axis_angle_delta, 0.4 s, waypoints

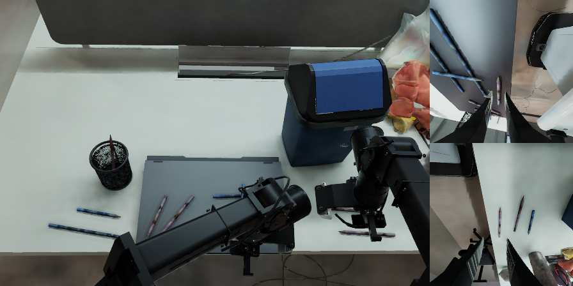R 345 -324 114, -1 -17 -99, 100 -1 0, 38. L 294 -59 68, 16 18 -97, -99 0 -17, 22. Camera -4 -2 856, 57 0 -82, 5 -100 3

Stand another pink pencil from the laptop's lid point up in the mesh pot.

right rotation: -0.03 -0.99 -0.12 0.1; gripper: 3.8
left position: 0.7 0.2 -3.4; rotation: -0.67 -0.74 0.09 0.4; gripper: 2.1
